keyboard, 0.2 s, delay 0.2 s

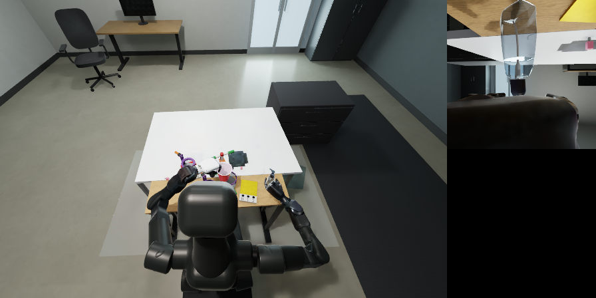R 310 1003 555, 9 34 94, -100 0 10, 57, tips -55 85 167, -60 158 180, -50 91 113, -69 94 108, -86 95 101. L -32 900 550, 26 96 13, 82 -29 49, 5, tips -4 123 149, -3 155 158, 16 107 102, 27 112 103, 43 113 105. Camera 1141, 0 78 63, 100 0 0

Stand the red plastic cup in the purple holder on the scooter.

R> z5 L> d6 w3 x3
